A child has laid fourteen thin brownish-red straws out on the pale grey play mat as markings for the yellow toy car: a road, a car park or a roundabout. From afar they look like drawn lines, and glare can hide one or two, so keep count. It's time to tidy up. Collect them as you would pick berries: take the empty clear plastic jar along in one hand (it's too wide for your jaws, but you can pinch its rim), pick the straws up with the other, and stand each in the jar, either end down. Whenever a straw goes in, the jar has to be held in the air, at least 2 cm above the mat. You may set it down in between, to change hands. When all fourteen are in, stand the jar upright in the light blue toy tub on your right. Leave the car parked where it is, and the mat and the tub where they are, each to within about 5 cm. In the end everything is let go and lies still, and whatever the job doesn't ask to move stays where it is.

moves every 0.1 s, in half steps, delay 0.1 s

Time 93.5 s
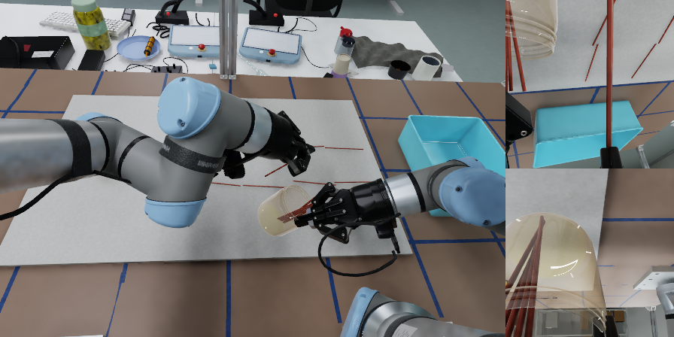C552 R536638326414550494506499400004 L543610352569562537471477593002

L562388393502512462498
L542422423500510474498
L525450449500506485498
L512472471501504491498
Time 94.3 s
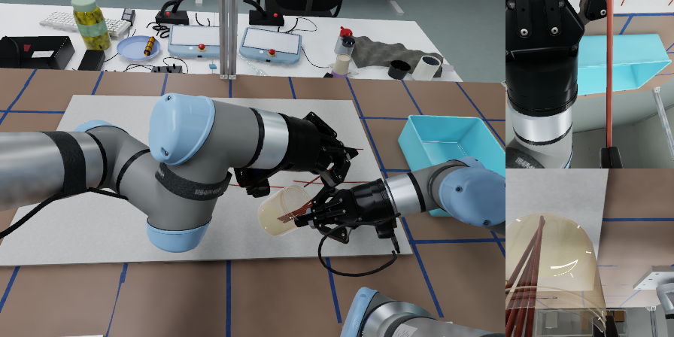C552 R536638326414550494506499400004 L553594336582547533473482594002

hold
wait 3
L498508505
L496524510499500498498
L492548518499500492498
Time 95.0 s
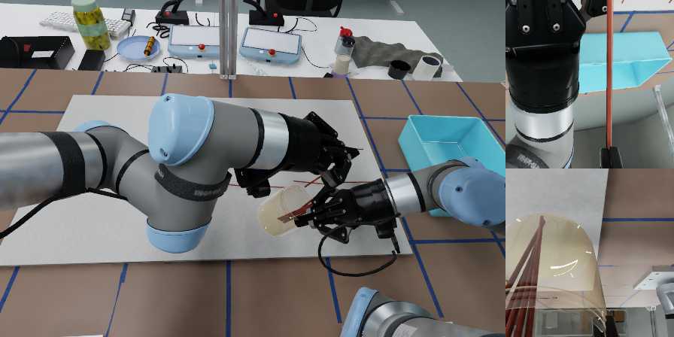C552 R536638326414550494506499400004 L553593336582546533473482594002

L485578526497498488498
L476604527498498484498
L467622524498498479498
L455630516497500477498
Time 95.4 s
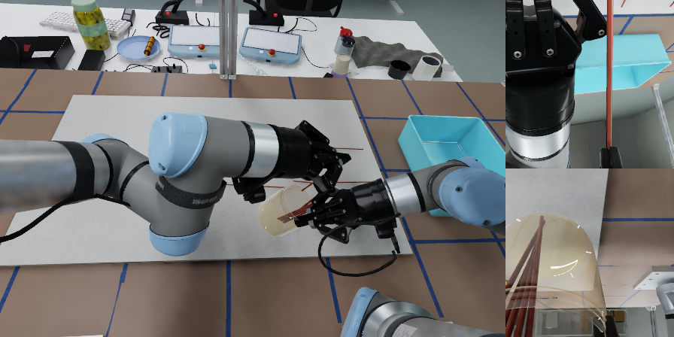C552 R536638326414550494506499400004 L552601338584543533472483594002

L448630504497500477498
L442622491498500479498
L443608482499500481498
L448590478500500483498
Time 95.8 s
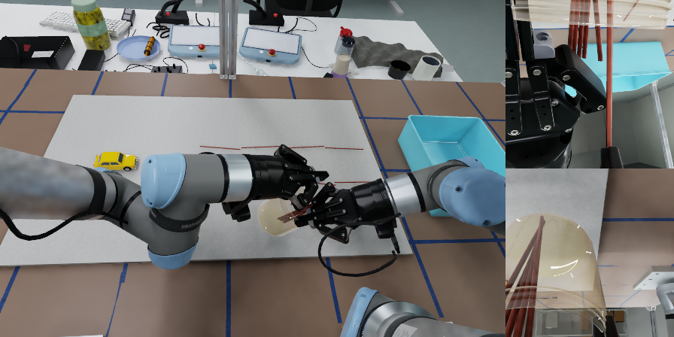C552 R536638326414550494506499400004 L547615340588536533470486594002

L459566480499500487498
L472544485499500492498
L484526492
L490514496
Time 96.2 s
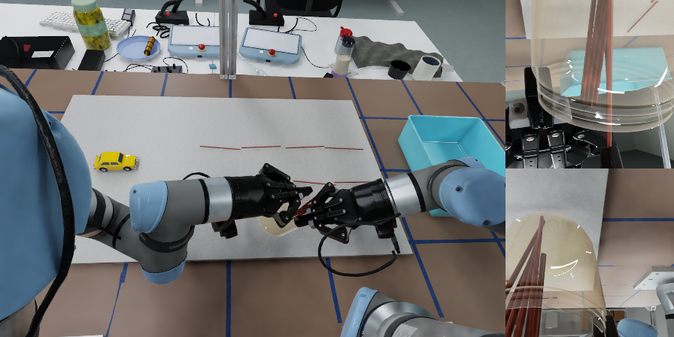C552 R536638326414550494506499400004 L541625337590529533469488595002

L496508500
L496506502
L498504501
L498504501
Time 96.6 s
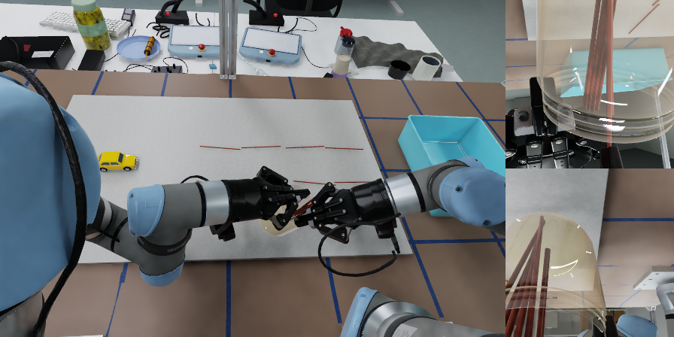C552 R536638326414550494506499400004 L540626336590529533469489595002

hold
hold
hold
L495490498498504516516
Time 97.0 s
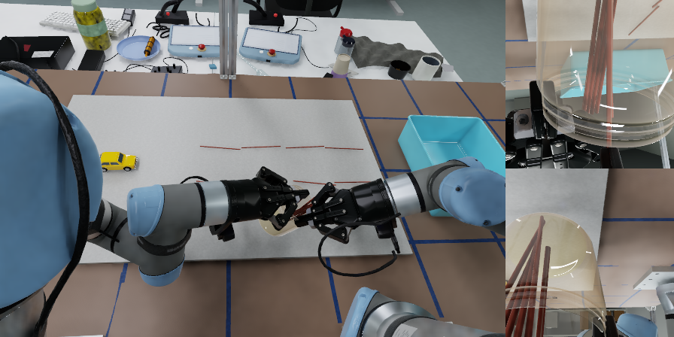C552 R536638326414550494506499400004 L540626336590529533469489595002

L491480495494508533516
L487470494491510547516
L482464492489512558516
L480462487489514563511
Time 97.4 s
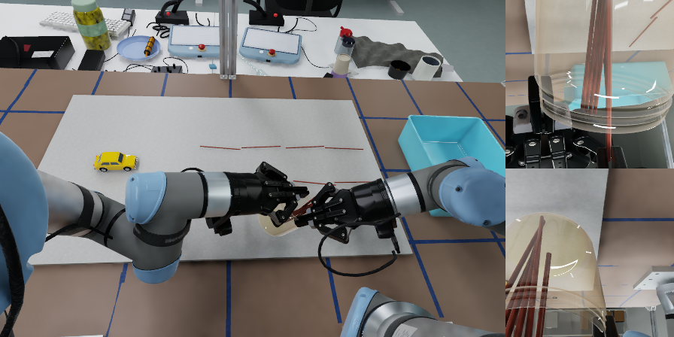C552 R536638326414550494506499400004 L539625337587540530473488595012

L477458486488514565500
L476458484488516565500
L476456484488516565500
L474454485488516567500
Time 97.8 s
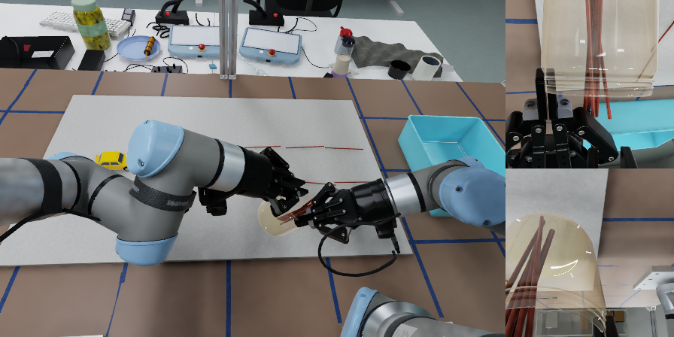C552 R536638326414550494506499400004 L537622336576560524480487597018

L474452485488516567500
L480462487491512551500
L485470489495508535500
L490480491498504520500
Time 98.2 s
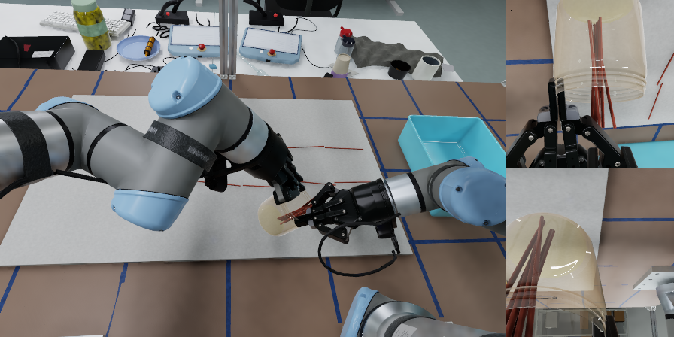C552 R536638326414550494506499400004 L535617335558580516489488599018

L495486493499502509500
L498490496
L501492497
L502494499
